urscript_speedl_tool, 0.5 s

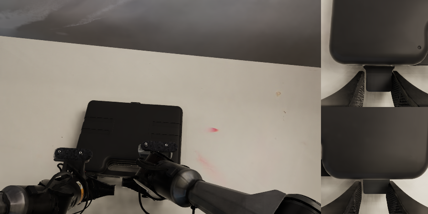R -1 706 242, 4 98 21, 100 -2 -9, 26. L -182 708 260, 2 87 48, 100 2 -8, 26. Camera 736, 0 82 57, 100 0 0

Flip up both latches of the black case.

speedl(in_tool([0.005, 0.001, -0.013, 0.01, -0.59, -0.01]), a=5) # right
rq_move(218) # right
speedl(in_tool([-0.001, 0.000, 0.000, 0.00, 0.00, 0.00]), a=5) # left
rq_move(218) # left
